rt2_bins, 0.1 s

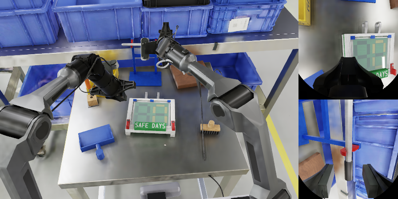R 576 -89 185, 84 -7 -53, 53 -5 85, 49. L 390 82 96, 24 -34 -91, -17 -94 31, 0. Camera -196 19 736, 67 -4 -75, -7 -100 -2

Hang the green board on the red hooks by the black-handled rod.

0 128 128 128 128 128 128 235 128 128 128 128 128 128 255
